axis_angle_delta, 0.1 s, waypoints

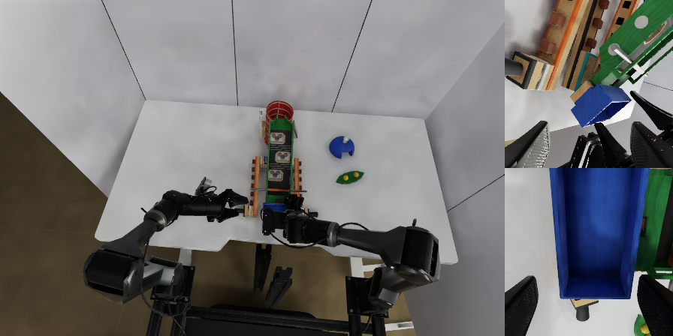R 202 -52 87, 49 -1 -87, 87 4 49, 75. L 205 111 119, 26 -80 -54, 31 -45 83, 59. Camera -149 49 993, 49 3 -87, 7 -100 1

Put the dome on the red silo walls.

right position: -0.1 -3.6 0.8; rotation: 0.88 -0.13 -0.46 0.5; gripper: 7.6
left position: 0.1 0.1 0.0; rotation: -0.02 -0.12 0.99 0.4; gripper: 6.0
